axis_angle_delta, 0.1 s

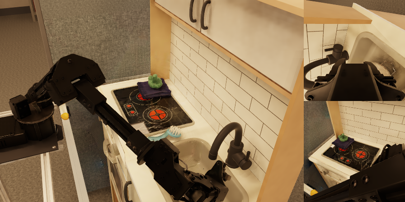R 341 -348 138, 70 34 -63, -56 -28 -78, 33. Camera 90 -654 592, 28 78 -56, 94 -34 0

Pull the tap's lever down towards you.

position: 4.6 1.8 1.1; rotation: 0.79 -0.42 0.44 1.2; gripper: 3.3
